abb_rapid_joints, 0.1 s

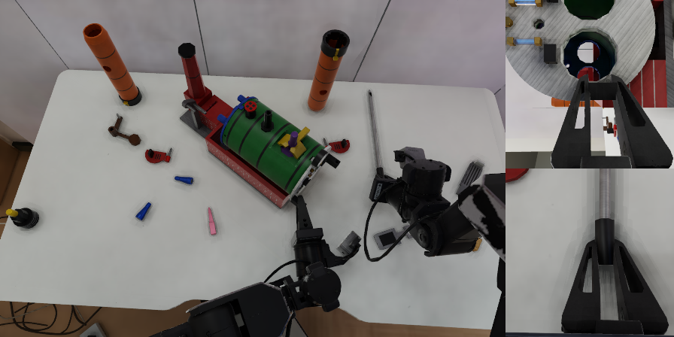R joints 6 137 -38 -52 1 10, 435 -283 14, 70 8 -71, 0 -99 -12, 15. L joints -67 167 -85 -83 75 89, 347 -80 74, 99 14 1, 1 -1 -100, 20. Camera 146 11 729, 39 1 -92, 4 -100 0
T_ROB_R: MoveAbsJ [6.3,137.2,-37.8,-52.3,1.0,9.8], vmax, fine, tool0;
T_ROB_R: g_MoveTo 14.9;
T_ROB_L: MoveAbsJ [-67.0,166.8,-84.8,-82.7,74.7,89.3], vmax, fine, tool0;
T_ROB_L: g_MoveTo 20.0;

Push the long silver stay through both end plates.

T_ROB_R: MoveAbsJ [6.1,135.2,-37.8,-50.4,1.1,9.6], vmax, fine, tool0;
T_ROB_R: g_MoveTo 0.0;
T_ROB_L: g_MoveTo 0.3;
